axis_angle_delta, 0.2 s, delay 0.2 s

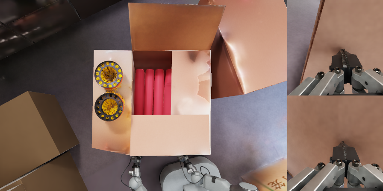R 349 72 392, 90 24 -38, 36 -88 32, 0. L 428 389 390, 88 -29 -38, -12 -91 41, 0. Camera 723 268 1794, 8 -2 -100, -24 -97 0

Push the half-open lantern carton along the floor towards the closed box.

right position: 0.6 0.5 0.5; rotation: 0.79 -0.61 -0.05 0.9
left position: 1.5 0.6 1.3; rotation: 0.22 -0.94 0.25 1.7
